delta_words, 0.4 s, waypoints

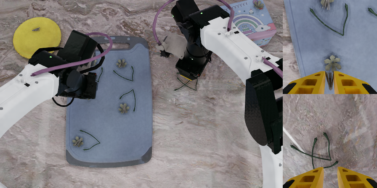R 123 821 390, 0 100 2, 50 -2 87, 17. L -172 804 329, 3 97 25, 99 0 -13, 10. Camera 871, -2 93 36, 100 2 0

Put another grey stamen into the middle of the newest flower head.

R right 3 up 3 near 7 tipnear 1 cw 1 close 1 L left 1 down 4 near 1 tipnear 1 close 4
